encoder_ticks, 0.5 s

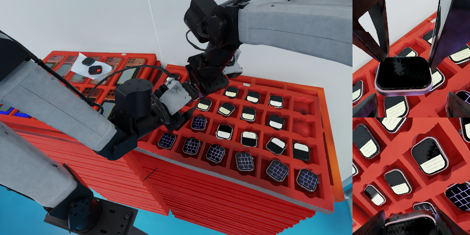R joints 48 139 127 -54 -5 96, 368 127 92, 20 37 -91, -68 -61 -40, 48. L joints -25 91 14 56 0 28, 329 158 77, 85 -39 -37, -52 -73 -43, 65. Camera -19 30 465, 57 27 -77, 27 -95 -14
2595,3628,3495,1434,1987,3139,48,1767,3085,2204,2686,2047,2363,65

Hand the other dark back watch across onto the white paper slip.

2595,3628,3495,1434,1987,3139,38,1760,3143,2240,2742,2034,2363,64
